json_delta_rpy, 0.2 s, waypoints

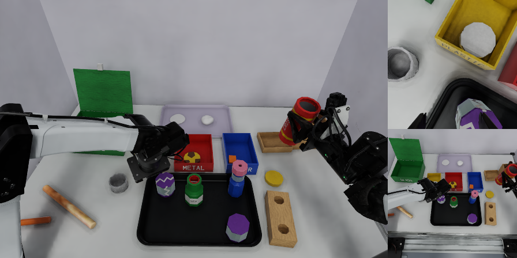R 331 -270 299, 92 36 17, -37 93 1, 59. L 301 143 101, 44 19 -88, 48 -87 5, 53. Camera -169 5 677, 75 0 -66, 1 -100 1

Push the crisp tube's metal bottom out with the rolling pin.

{"right": {"position": {"x": 0.0, "y": 0.1, "z": 0.1}, "rotation": {"roll": 0.0, "pitch": -0.1, "yaw": 0.0}, "grip": 0.20}, "left": {"position": {"x": -61.4, "y": 85.3, "z": -8.8}, "rotation": {"roll": -1.0, "pitch": 1.7, "yaw": 18.9}, "grip": 0.56}}
